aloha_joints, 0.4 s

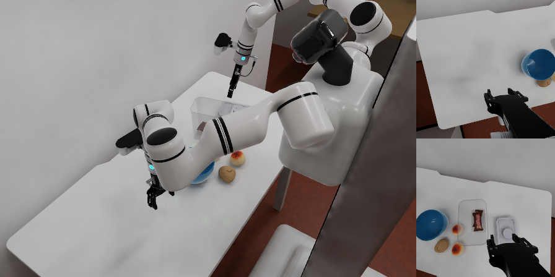R joints 64 63 19 75 98 -51 -160, 413 -253 181, 16 6 -99, 28 -96 -1, 58. L joints -44 -68 -44 -83 -80 71 153, 322 300 153, -1 0 -100, -16 -99 0, 62. Camera -136 744 1006, 40 -60 -70, -83 -56 0
[-0.766, -1.189, -0.760, -1.457, -1.398, 1.238, 2.666, 0.99, 1.124, 1.094, 0.325, 1.312, 1.712, -0.894, -2.785, 0.93]

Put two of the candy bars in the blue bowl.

[-0.766, -1.189, -0.760, -1.457, -1.398, 1.238, 2.666, 1.00, 1.274, 1.211, 0.307, 1.449, 1.486, -0.881, -2.380, 0.95]
